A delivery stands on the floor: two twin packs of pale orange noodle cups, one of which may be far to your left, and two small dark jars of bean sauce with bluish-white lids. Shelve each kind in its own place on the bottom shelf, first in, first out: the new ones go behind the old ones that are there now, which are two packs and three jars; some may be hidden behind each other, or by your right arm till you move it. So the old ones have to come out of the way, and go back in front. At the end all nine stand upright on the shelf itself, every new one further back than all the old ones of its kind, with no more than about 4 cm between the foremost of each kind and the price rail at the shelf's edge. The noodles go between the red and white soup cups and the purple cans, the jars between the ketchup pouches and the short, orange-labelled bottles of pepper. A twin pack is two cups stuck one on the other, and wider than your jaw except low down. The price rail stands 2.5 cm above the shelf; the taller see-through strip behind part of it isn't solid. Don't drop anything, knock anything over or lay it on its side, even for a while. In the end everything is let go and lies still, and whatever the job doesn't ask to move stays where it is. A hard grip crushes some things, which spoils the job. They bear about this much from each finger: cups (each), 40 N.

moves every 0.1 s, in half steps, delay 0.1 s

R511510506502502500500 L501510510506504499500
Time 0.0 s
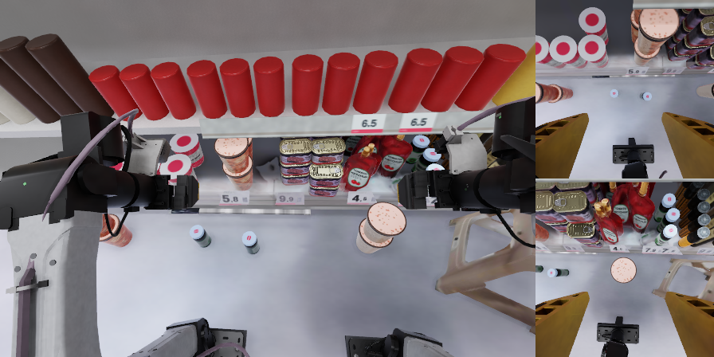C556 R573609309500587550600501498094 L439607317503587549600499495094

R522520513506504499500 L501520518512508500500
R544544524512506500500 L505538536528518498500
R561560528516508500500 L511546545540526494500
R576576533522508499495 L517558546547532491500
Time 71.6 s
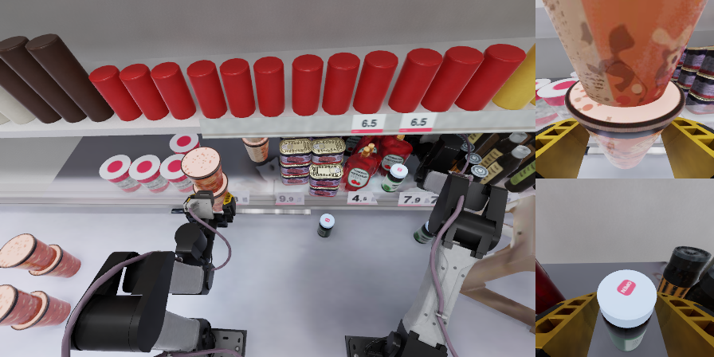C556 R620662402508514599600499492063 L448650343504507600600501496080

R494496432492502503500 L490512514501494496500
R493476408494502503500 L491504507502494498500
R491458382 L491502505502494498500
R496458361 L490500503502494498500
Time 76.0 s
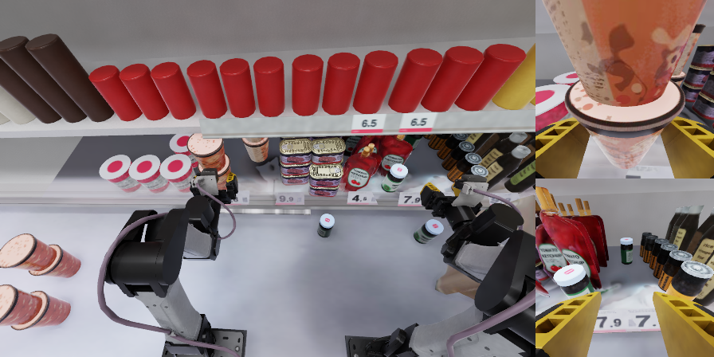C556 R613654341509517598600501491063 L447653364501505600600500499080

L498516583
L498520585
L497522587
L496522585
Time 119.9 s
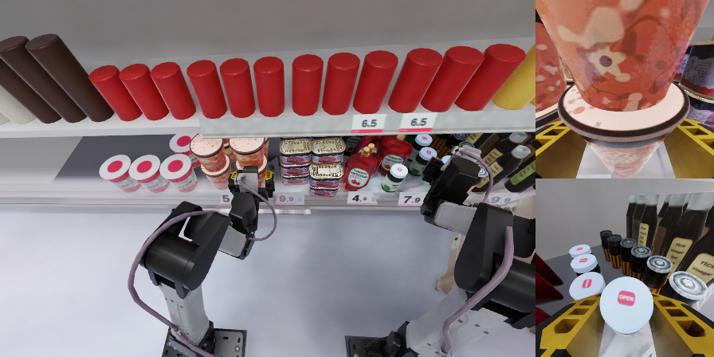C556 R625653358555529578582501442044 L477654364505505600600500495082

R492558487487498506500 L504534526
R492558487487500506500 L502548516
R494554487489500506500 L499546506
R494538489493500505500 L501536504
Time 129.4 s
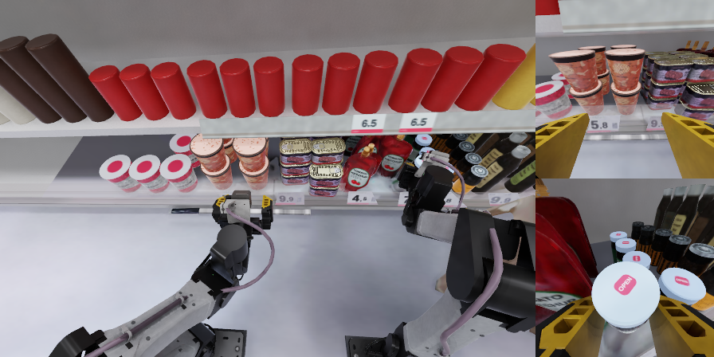C556 R606657359541528587590500457044 L475639331505516599600501495093

R497578480485500506500
R495572479485500506500
R495566480485500506500
R497566478485500506500
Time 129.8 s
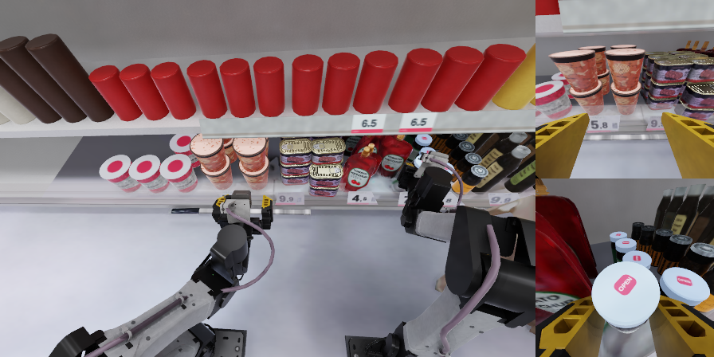C556 R606658360541528587590500457044 L475639331505516599600501495093

R497566480485500506500
R495556482487500506500
R497534490492498503500
R497510496498498500519
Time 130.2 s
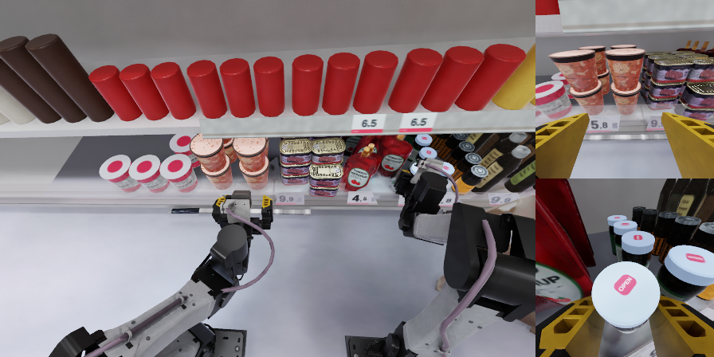C556 R606665358540534585590500457044 L475639331505516599600501495093

R497506496498500500519
R491500481494500503510
R485490466
R471462438
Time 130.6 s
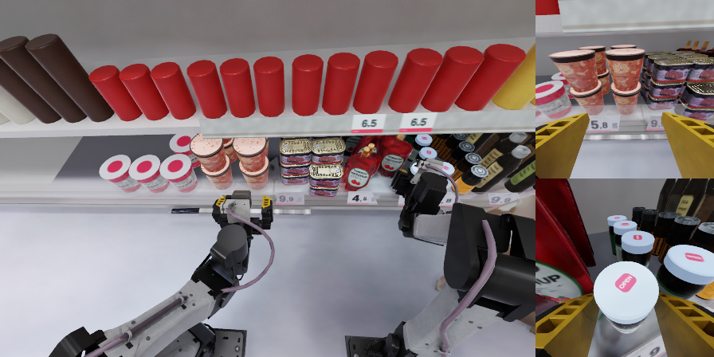C556 R605665356540535585590500457062 L475639331505516599600501495093

R462434421
R460432417
R461446423
R471452425494500503500
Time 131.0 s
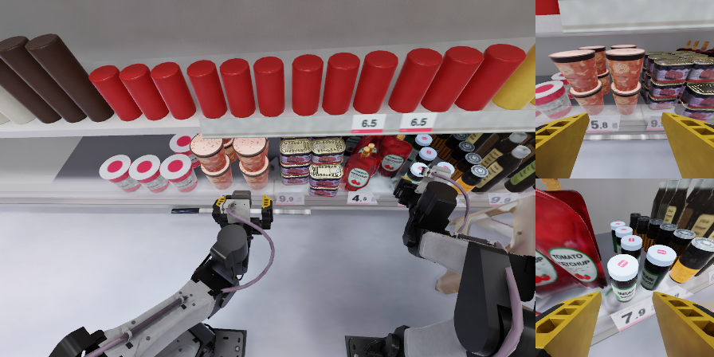C556 R600656344540534585591500458062 L475639331505516599600501495093

R483448424488502504500
R490430433492502503500
R495428440496500503500
R500442458496500503500
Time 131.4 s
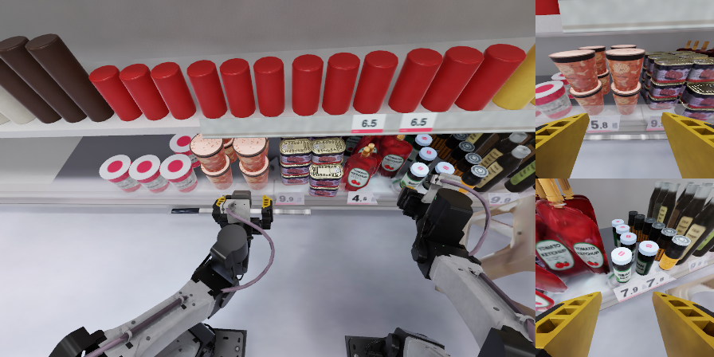C556 R596649330539543582590499457062 L475639331505516599600501495093

R501444478
R501452496
R502464502
R503474504
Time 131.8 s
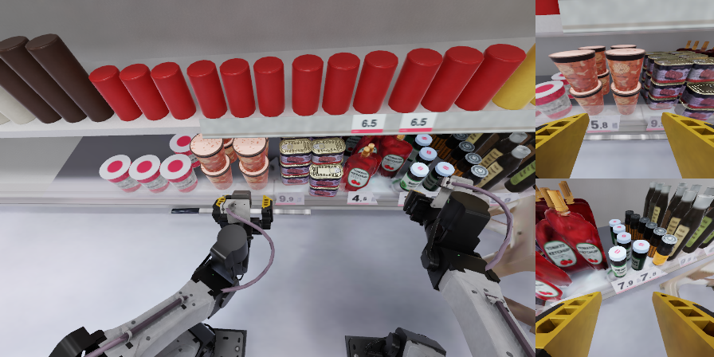C556 R596644325539545581590500457062 L475639331505516599600501495093

R503476506
R503476506
R503478504
R502486502
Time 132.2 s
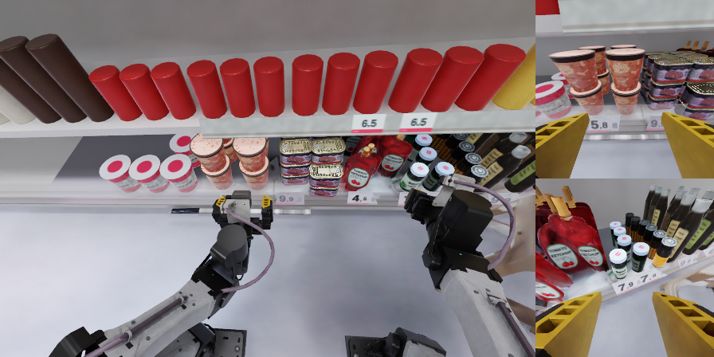C556 R596642326538544581590500457062 L475639331505516599600501495093

R500494500
hold
hold
hold
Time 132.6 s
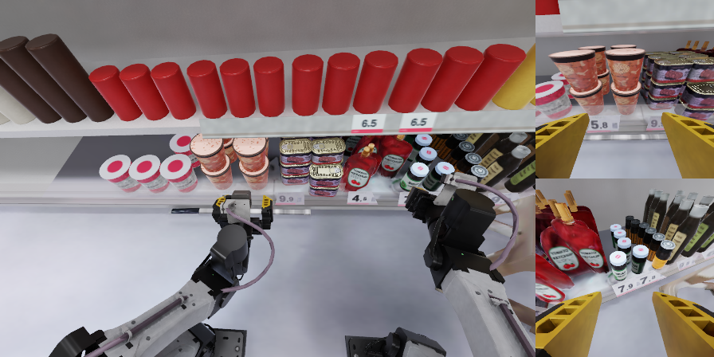C556 R596641326539543581590500457062 L475639331505516599600501495093

hold
hold
hold
hold
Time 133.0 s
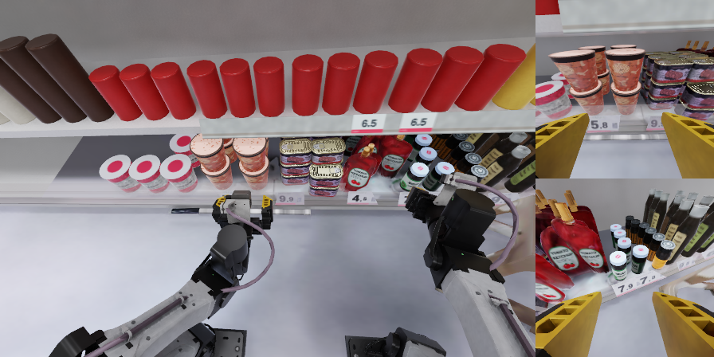C556 R596641326539543581590500457062 L475639331505516599600501495093

hold
hold
hold
hold
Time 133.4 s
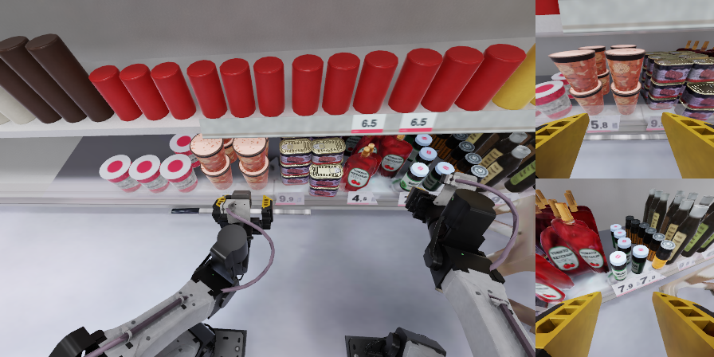C556 R596641326539543581590500457062 L475639331505516599600501495093

hold
hold
hold
hold
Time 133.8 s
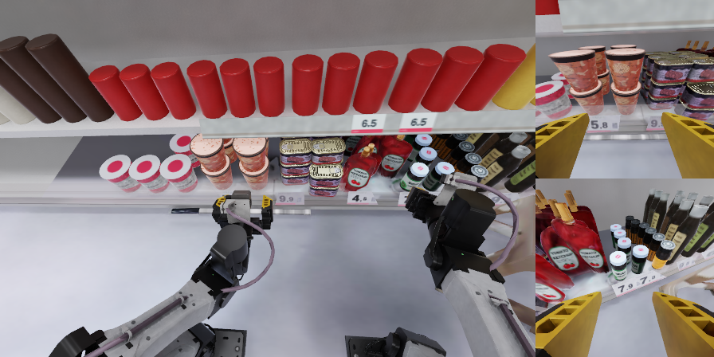C556 R596641326539543581590500457062 L475639331505516599600501495093

done
